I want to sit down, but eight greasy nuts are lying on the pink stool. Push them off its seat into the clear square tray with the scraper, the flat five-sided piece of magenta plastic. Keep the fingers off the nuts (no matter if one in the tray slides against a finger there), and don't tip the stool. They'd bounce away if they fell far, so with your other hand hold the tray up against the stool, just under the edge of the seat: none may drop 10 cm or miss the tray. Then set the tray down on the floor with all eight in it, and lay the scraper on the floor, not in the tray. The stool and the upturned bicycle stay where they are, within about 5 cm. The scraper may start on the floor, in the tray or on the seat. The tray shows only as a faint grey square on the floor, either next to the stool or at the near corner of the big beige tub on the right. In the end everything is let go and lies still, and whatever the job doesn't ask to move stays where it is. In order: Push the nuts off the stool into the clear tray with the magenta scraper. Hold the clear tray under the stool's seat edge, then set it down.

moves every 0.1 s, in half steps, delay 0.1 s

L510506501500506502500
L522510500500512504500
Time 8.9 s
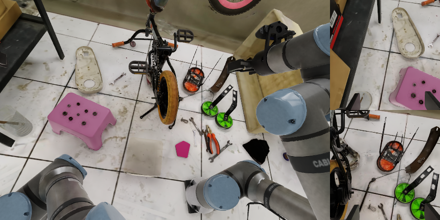C559 R588604358495586550600500510088 L396608336498588547600498509088

L532516500502518504500
L538520501502522506500
L542522501502524506500
L538518501502520506500
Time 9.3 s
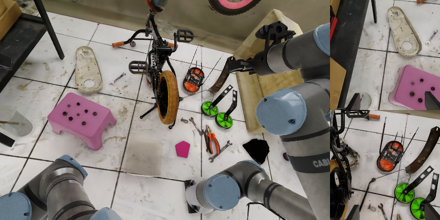C559 R588604358495586550600500510088 L399610336499588547600499503088

L538518501502520506500
L538518499502522506500
L542520499502524506500
L544522499500524506500
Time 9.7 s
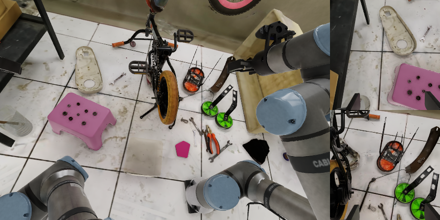C559 R588604358495586550600500510088 L404612336501588548600502494088

L544522497500524506500
L538518499500520506500
L536518497502522506500
L538520497502522506500
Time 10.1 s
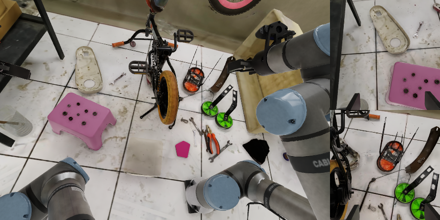C559 R588604358495586550600500510088 L409614336504588547599504484088

L540520497502524506500
L542522497502524506500
L544522495502524506500
L538518497502520506500
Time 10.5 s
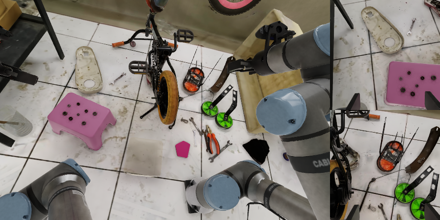C559 R588604358495586550600500510088 L413617336506588547597507475088

L538520495502520506500
L538520495502522506500
L540522495500524506500
L542522495500524506500
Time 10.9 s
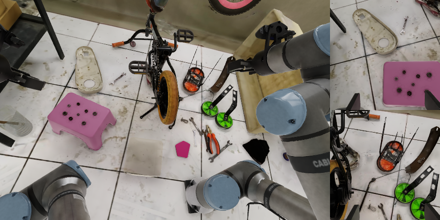C559 R588604358495586550600500510088 L418619335508588547594510467088

L545522493499526508500
L536518495502520506500
L536518495502520506500
L537520493502522506500
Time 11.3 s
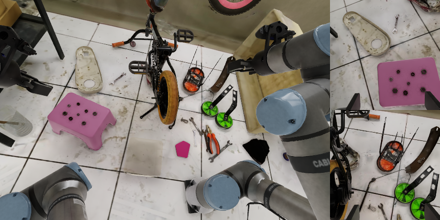C559 R588604358495586550600500510088 L423622334510588546590512457088

L539520493502522506500
L543522493502524506500
L543522493501524508500
L537520493500522506500
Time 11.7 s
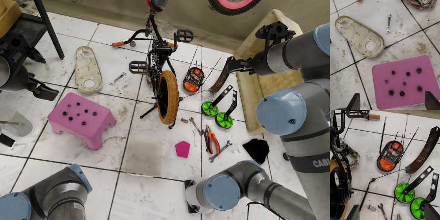C559 R588604358495586550600500510088 L428624334512588546585515450088

L537520493500522506500
L537520493500522506500
L539522491502522506500
L541522491502524506500
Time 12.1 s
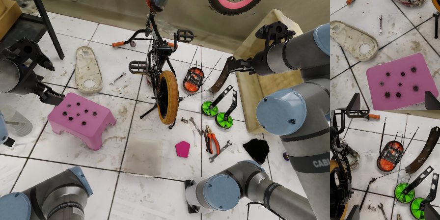C559 R588604358495586550600500510088 L432626333514588545580517442088

L543522491501524508500
L537518493502520506500
L537520493502522506500
L537520493502522506500
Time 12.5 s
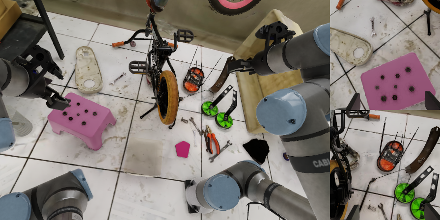C559 R588604358495586550600500510088 L437629332516588544573519435088

L541522491502524506500
L543522491502524506500
L543522489499524508500
L537520491500520506500
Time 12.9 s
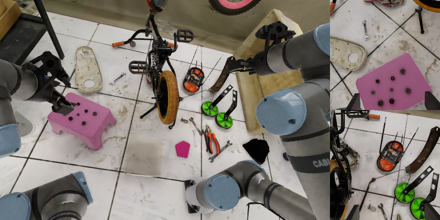C559 R588604358495586550600500510088 L442631331518589543566522428088

L535520490500520506500
L537520491500522506500
L539522491502524506500
L541522491502524506500
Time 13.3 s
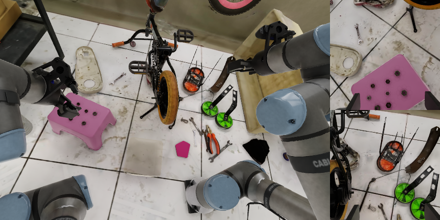C559 R588604358495586550600500510088 L446633330519589541559523423088

L543524491502524506500
L535520492502520506500
L537520491500520506500
L537520491500522506500
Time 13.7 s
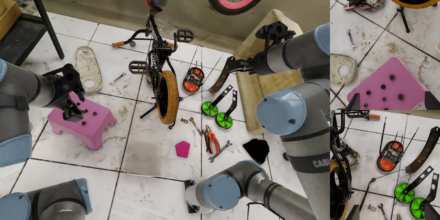C559 R588604358495586550600500510088 L451636328521589540551525418088

L539522491500524506500
L541524489502524506500
L543524489501524508500
L535520490502520506500
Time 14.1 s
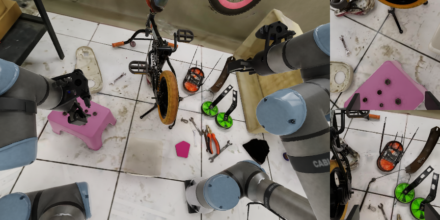C559 R588604358495586550600500510088 L455638327522590538542526413088

L535520490502522506500
L537520491500522506500
L539522491500524506500
L541524489500524506500
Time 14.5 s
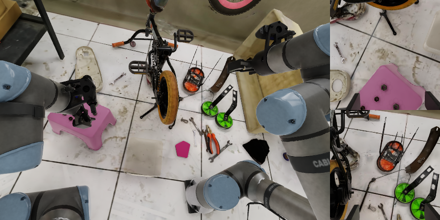C559 R588604358495586550600500510088 L460641326523590537533528410088

L543524489501524508500
L535520490502520506500
L537520491502520506500
L537522491500522506500
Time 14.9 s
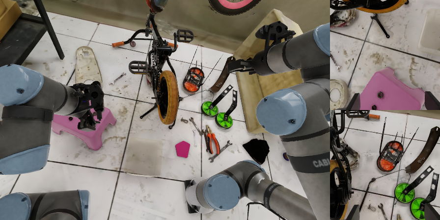C559 R588604358495586550600500510088 L465643325524591535524529407088

L539522489500524506500
L541524489500524506500
L541524489501524508500
L535520490502520506500
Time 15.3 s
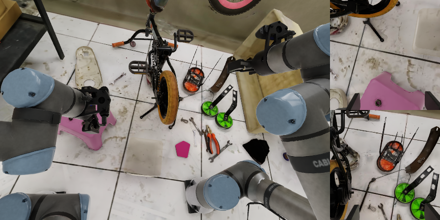C559 R588604358495586550600500510088 L469646324525591532514530406088

L535520490502520506500
L537522491502522506500
L539522491500524506500
L541524489500524506500
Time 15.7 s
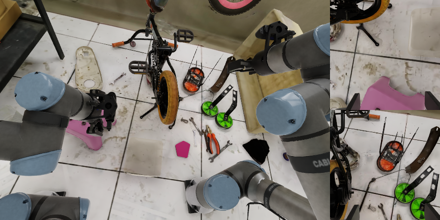C559 R588604358495586550600500510088 L474648323525592531505531405088

L543524489499524508500
L535520490500520506500
L535522490502522506500
L537522491502522506500
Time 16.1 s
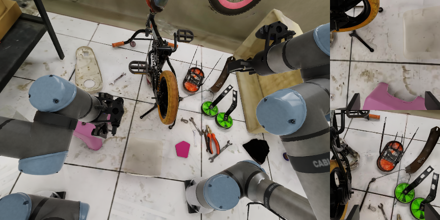C559 R588604358495586550600500510088 L478651321525592528495530405088

L539522491502524506500
L541524489502524506500
L543524489502524506500
L535520490500520506500
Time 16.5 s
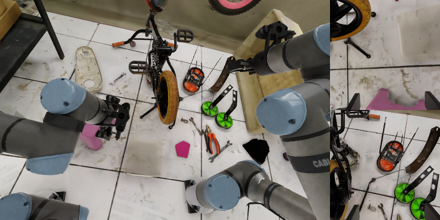C559 R588604358495586550600500510088 L483653320526593527485531406088

L535520490500520506500
L537520491500522506500
L539520491502524506500
L541520491502524506500
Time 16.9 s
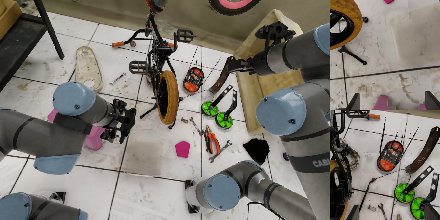C559 R588604358495586550600500510088 L487656319526594524476530408088

L543522491501524508500
L537518493502520506500
L536518495502522506500
L536518495502522506500
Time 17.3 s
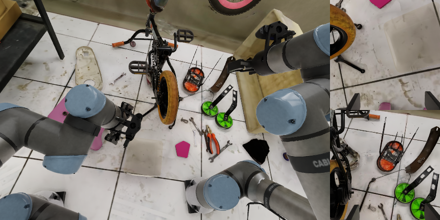C559 R588604358495586550600500510088 L492659318525594522467530410088

L539518493502524506500
L541520493502524506500
L543520493502524506500
L536518495502520506500
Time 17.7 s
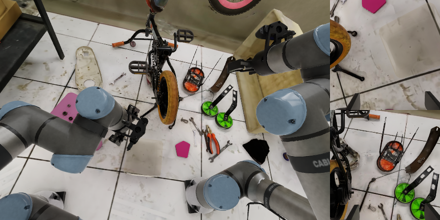C559 R588604358495586550600500510088 L496661317525595520458529414088

L536518495502520506500
L536518495502522506500
L541520493502524506500
L543520493502524506500
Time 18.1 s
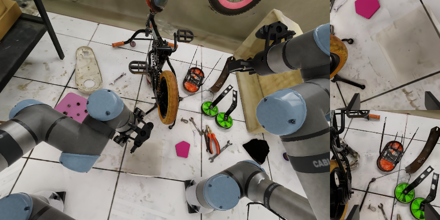C559 R588604358495586550600500510088 L501664316524595518449528418088

L543522493502524506500
L536518495502520506500
L536518495502522506500
L536518495502522506500
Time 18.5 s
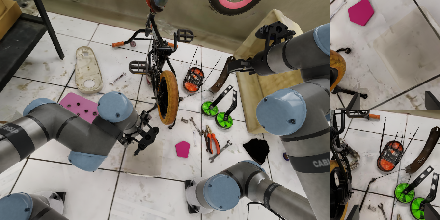C559 R588604358495586550600500510088 L505666315523596516441527424088

L540520495502524506500
L542520495502524506500
L542522495502524506500
L536518497502520506500
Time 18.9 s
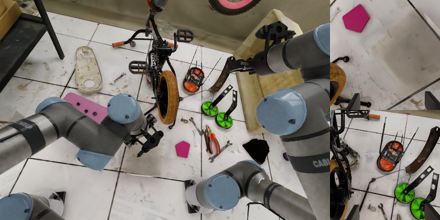C559 R588604358495586550600500510088 L510669314522596514433526430088

L536518497502520506500
L538518497502522506500
L540520497502524506500
L542522495502524506500
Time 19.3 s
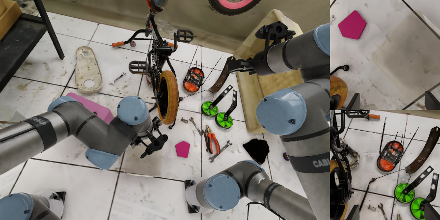C559 R588604358495586550600500510088 L514671313521597513427524436088

L542522495502524506500
L536518497502520506500
L536518497502520506500
L538518499502522506500
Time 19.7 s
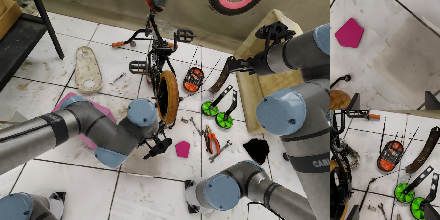C559 R588604358495586550600500510088 L519674313519597511420522444088

L540520499502524506500
L542522499502524506500
L544524499502526506500
L536520499500520504500
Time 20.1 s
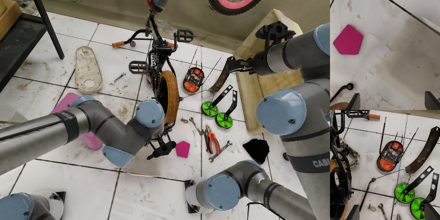C559 R588604358495586550600500510088 L524676312518598510415520452088

L538520499500522506500
L538520499500522506500
L540520499502522506500
L542522499502524506500
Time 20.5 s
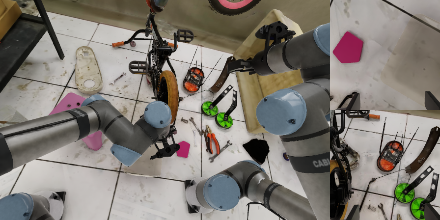C559 R588604358495586550600500510088 L528679312516598509410518460088

L542524499502524506500
L536520501502520506500
L538520503502522506500
L538520503502522506500
